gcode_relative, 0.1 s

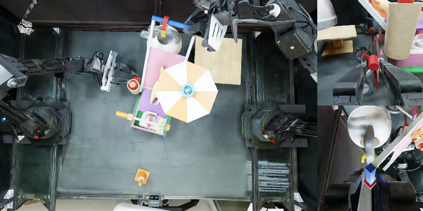R 271 -80 346, 17 68 -72, -97 25 0, 15. L 174 87 125, -24 -97 0, -97 24 0, 17. Camera 11 3 855, 8 -1 -100, 1 -100 2

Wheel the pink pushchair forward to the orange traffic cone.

T1 G91 G1 X0.0 Y-0.2 Z-0.3 A0.0 B0.0 C0.0 S13.8
T2 G91 G1 X0.7 Y-0.4 Z0.1 A0.0 B0.0 C0.0 S16.3
